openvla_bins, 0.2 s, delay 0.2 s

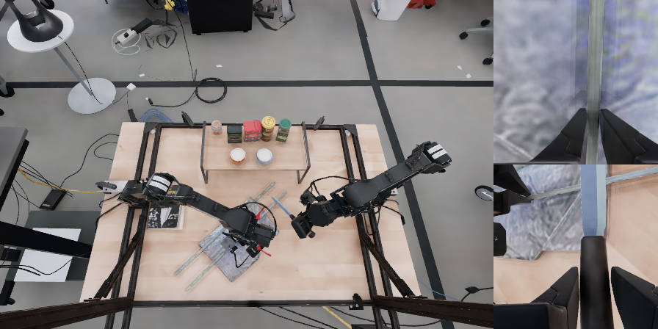R 175 195 880, -55 38 74, 65 -36 67, 19. L -19 270 969, 0 41 91, -69 -66 29, 8. Camera 1027, 3 -43 -90

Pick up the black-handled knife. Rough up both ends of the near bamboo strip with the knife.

128 128 128 128 128 128 0 128 129 130 128 128 128 0
